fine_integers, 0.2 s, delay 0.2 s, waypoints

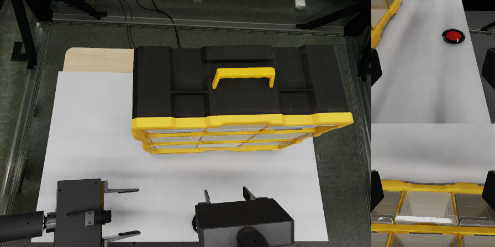R 381 -156 131, 39 1 -92, -7 100 -2, 83. L 347 60 105, 7 -88 -47, -100 -8 -1, 86. Camera 395 -39 693, 27 -4 -96, -1 -100 4
38075,-15550,13089,-1031,27393,-53,8343,34652,6017,10474,16271,-15121,9848,8600

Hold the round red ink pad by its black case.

34151,-13045,7628,-2563,29377,-116,8376,34671,6034,10486,16258,-15125,9803,8600
